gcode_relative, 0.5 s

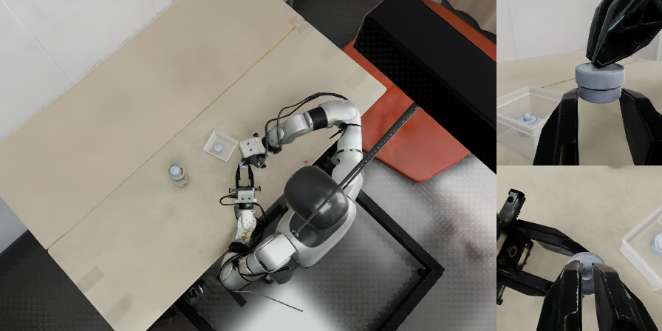R 266 5 120, 24 65 -72, 94 -35 -1, 8. L 262 12 88, 76 -62 20, -63 -78 -1, 25. Camera -24 255 1392, 21 -19 -96, -67 -74 0

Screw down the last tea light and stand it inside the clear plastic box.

T1 G91 G1 X-0.4 Y0.5 Z-0.2 A0.2 B0.0 C0.1 S39.7
T2 G91 G1 X1.0 Y1.2 Z0.6 A0.0 B-0.1 C0.4 S0.0
